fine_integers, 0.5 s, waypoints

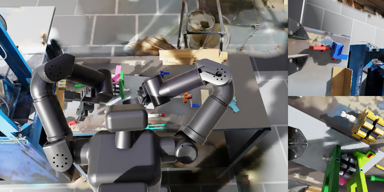R 387 -53 117, 53 23 -82, 75 32 58, 0. L 286 272 78, -8 49 -87, 99 15 -1, 31. Camera -323 -65 1276, 52 -1 -85, -2 -100 0
38670,-5284,11675,14932,22680,7269,0,28554,27219,7758,-17727,-20520,-4583,3094

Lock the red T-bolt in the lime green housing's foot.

38678,-5270,11686,14941,22675,7263,0,28243,29853,3367,-17807,-20319,-4861,3082
